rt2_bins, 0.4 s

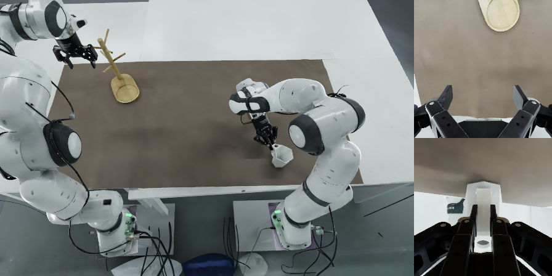R 293 -343 59, -73 -42 -54, 50 -86 -1, 17. L 543 478 358, -5 2 -100, 4 -100 -2, 87. Camera -183 -6 1118, 45 -2 -89, -3 -100 0

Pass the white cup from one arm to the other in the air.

0 142 147 163 125 118 108 254 126 109 119 114 132 131 168
